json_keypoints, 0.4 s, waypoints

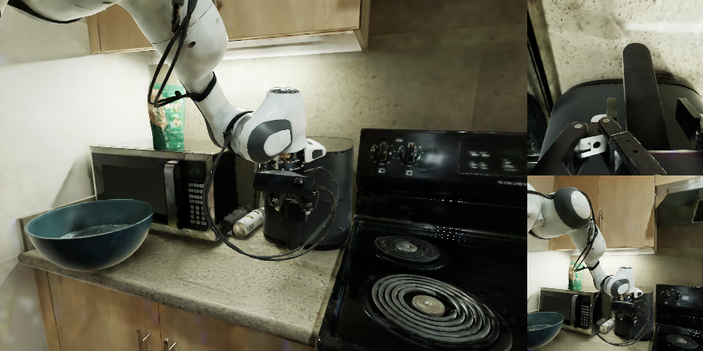R 721 -88 120, 35 3 -94, -7 100 0, 59. Camera -19 -323 406, 89 39 -22, 40 -92 0
{"arm": {"points": [679.5, -91.3, 231.9, 724.1, -127.4, 119.4, 718.8, -48.7, 119.7]}}

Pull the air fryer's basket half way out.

{"arm": {"points": [685.0, -92.2, 225.8, 727.5, -100.1, 113.4, 726.5, -79.4, 113.5]}}
